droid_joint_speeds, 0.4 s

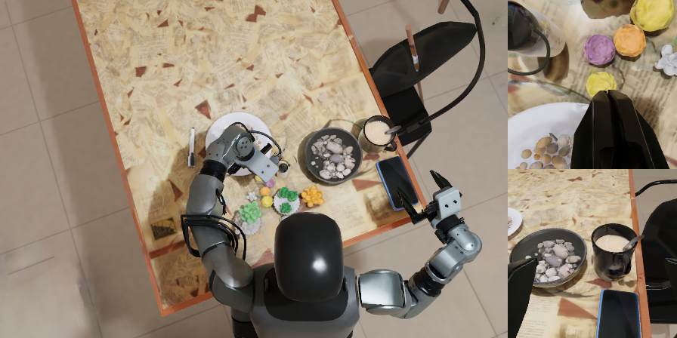R joints -9 -22 -57 -35 7 53 81, 243 -263 209, 85 44 -27, 45 -89 -4, 82. L joints -76 38 -63 50 -2 -29 -83, 301 96 49, -23 -31 -92, -75 66 -4, 0. Camera -29 98 1311, 26 1 -97, 2 -100 0

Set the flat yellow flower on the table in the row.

[0.00, 0.00, 0.00, 0.00, 0.00, 0.00, 0.00, 0.00, -0.02, -0.02, -0.09, -0.13, 0.14, 0.09, 0.09, 0.60]
